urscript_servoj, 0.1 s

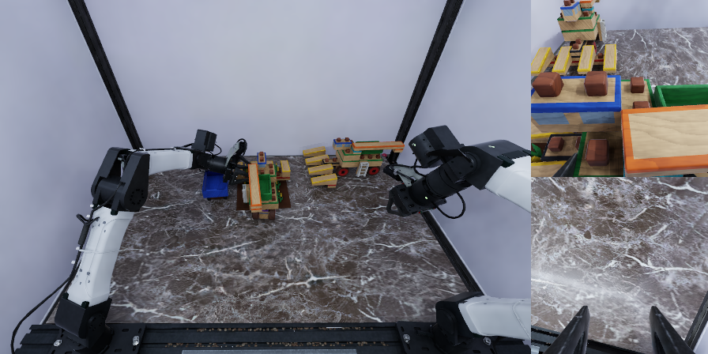R joints 19 64 64 -66 1 0, 240 -327 198, 39 11 -91, 28 -96 0, 43. L joints -22 138 108 -14 60 41, 487 64 118, 5 -94 -34, -100 -5 -2, 63. Camera -179 3 660, 76 1 -65, 0 -100 -1
servoj([0.3398, 1.1178, 1.1199, -1.1534, 0.0172, 0.0067]) # right
rq_move(139) # right
servoj([-0.3878, 2.4153, 1.8902, -0.2406, 1.0438, 0.7151]) # left
rq_move(85) # left

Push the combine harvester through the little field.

rq_move(138) # right
servoj([-0.3855, 2.4185, 1.8914, -0.2552, 1.0222, 0.7118]) # left
rq_move(196) # left
